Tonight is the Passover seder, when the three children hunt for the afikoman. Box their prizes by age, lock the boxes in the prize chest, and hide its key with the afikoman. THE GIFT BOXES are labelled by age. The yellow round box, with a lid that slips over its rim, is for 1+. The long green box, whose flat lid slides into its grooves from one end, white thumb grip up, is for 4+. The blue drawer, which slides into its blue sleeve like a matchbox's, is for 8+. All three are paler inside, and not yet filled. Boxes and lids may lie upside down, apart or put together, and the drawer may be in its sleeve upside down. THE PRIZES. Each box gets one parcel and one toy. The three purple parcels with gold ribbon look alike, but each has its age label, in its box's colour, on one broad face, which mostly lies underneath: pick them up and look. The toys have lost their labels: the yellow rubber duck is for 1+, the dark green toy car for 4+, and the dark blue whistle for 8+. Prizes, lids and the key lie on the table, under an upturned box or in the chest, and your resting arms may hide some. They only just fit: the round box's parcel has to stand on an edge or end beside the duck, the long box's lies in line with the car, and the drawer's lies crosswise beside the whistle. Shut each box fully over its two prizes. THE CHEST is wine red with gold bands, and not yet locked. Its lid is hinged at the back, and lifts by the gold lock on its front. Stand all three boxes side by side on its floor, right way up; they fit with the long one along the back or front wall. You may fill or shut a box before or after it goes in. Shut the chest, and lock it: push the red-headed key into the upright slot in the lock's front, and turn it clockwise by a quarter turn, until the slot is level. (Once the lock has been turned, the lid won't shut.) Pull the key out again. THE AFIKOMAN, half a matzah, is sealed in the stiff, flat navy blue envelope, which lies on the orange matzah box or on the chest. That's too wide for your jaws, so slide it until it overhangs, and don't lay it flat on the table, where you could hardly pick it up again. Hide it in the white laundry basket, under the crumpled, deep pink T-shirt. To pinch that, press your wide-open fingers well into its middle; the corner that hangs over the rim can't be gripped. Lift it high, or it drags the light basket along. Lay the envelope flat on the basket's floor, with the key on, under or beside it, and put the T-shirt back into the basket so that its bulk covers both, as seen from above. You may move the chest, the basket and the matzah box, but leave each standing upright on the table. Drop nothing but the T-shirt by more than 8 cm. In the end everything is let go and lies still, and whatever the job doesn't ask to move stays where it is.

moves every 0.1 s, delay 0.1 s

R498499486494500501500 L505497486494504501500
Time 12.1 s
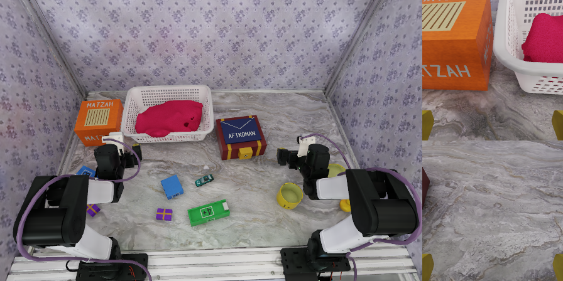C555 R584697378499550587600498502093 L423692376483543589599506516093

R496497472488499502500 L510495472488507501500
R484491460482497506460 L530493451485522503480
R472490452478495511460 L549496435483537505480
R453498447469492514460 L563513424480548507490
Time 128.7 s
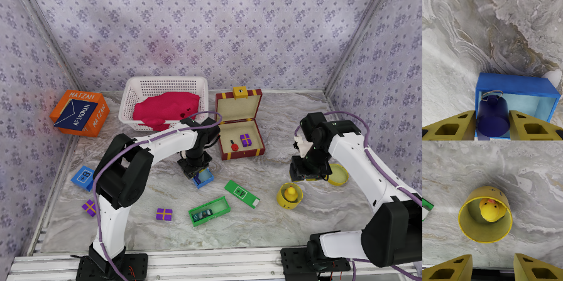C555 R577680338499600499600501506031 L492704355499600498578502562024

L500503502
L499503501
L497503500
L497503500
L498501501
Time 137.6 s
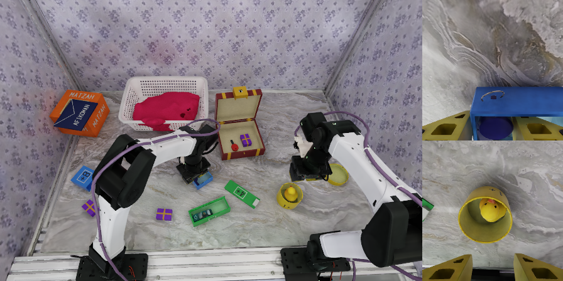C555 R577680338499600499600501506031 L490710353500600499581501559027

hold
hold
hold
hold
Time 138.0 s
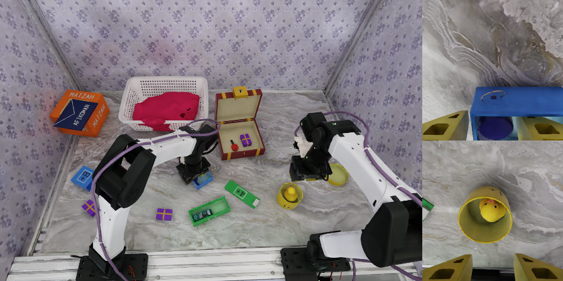C555 R577680338499600499600501506031 L490710353500600499581501559036

hold
L499493498
L497487497499500501500
L496481496
L496474496498500501500
L498460498
L499449499
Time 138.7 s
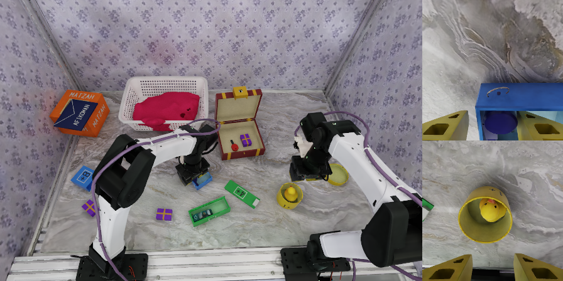C555 R577680338499600499600501506031 L489709352497600496580504559036

L501448502502500498500
L502453503503500497500
L500468501
L498480498
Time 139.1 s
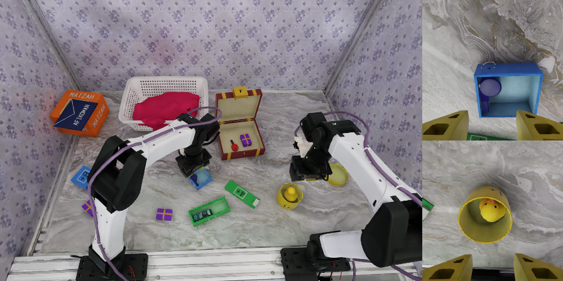C555 R577680338499600499600501506031 L491697354499600499581501559036

L497486498
L499487499
L500487500
L500487501
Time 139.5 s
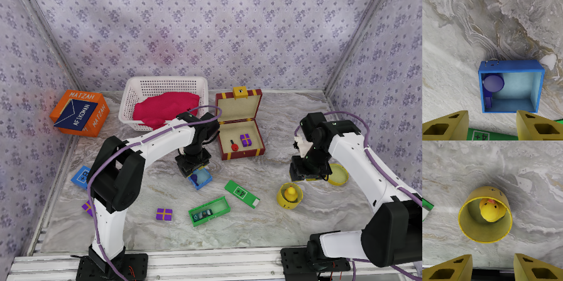C555 R577680338499600499600501506031 L490696353498600498581503559036

L500487501
L501489502
L500494501
hold
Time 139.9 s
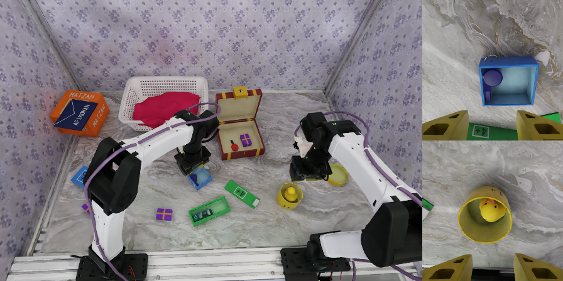C555 R577680338499600499600501506031 L491693353500600499581501559036

L499502500
L500502500
L500502500
L500502500
L500502500
L500502500
L500502500
L500502500
L501502499
R484502501503494502527 L488498498502508499500
R468504502507489503527 L475495497503517497500
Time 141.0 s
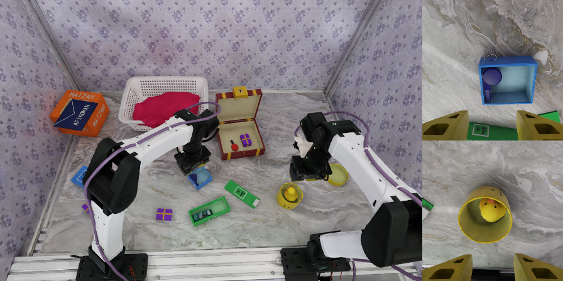C555 R576680338499600499600501507037 L490692353500600500581500558036

R441507499511478506514 L451487491506526496500
R424510495514473508500 L435479492509530494500
R413509492516469510500 L427475490512534494500
R408509492516468512500 L427476489513536495500
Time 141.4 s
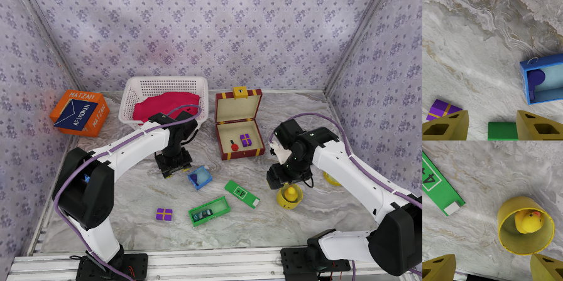C555 R558683335496600505593502536057 L473688347501600502591498541036

R407509493515468514500 L428480487513538498500
R406509493514467515500 L428482487513539501500
R406513492512466514500 L430483487513537504500
R404513491512464515500 L432483485512535506500
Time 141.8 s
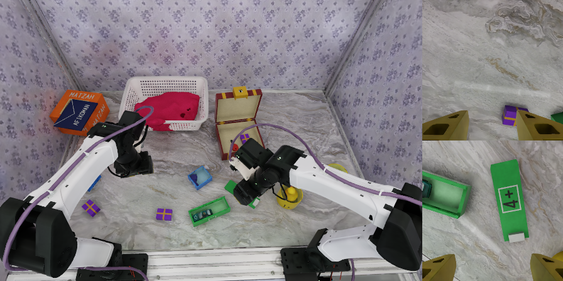C555 R530686329482597514572504569057 L446679342504599516599494513036

R402509490512462516500 L447488487508525505500
R398503490512461519500 L462493490506517504500
R397498491511461520500 L484500495503512501500
R399498490510462520500 L498504498501509498500
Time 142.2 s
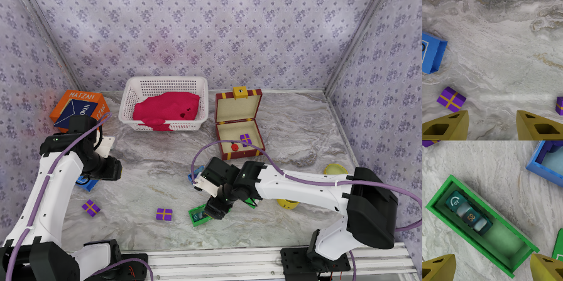C555 R504693322469595510540503592057 L426673338499597525600502496036

R420499492507470517500 L504504500501506497500
R439499493505478513500 L505504501500504496500
R462495496503486510500 L505504501500502496500
R474492498502491509500 L504504501501501496500
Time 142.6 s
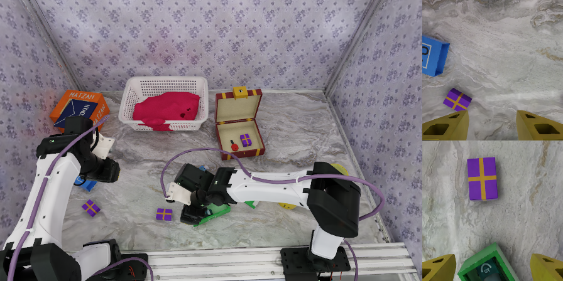C555 R484696319458591505513501599057 L426673338500597525599503489036

R482492498501494507500 L504504501501500497500
R485493498500496506500 L502503501
R486493498500497506500 L501499503
R486494498500497506500 L500498504
